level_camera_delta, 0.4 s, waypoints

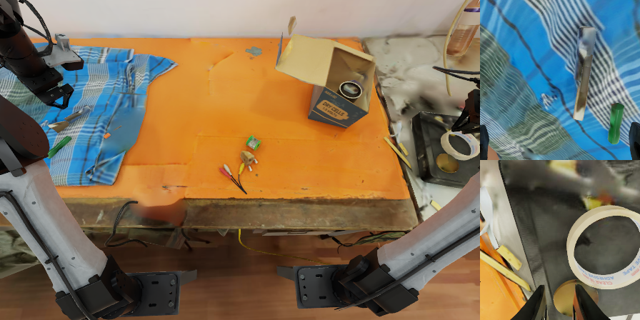R 551 453 297, 3 100 5, 95 -1 -31, 21. L -475 442 388, -32 95 8, 74 30 -60, 98. Camera 567, 1 91 41, 100 -2 0

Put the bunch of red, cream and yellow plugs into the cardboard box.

R350479482496467502504 L500500500500500500501
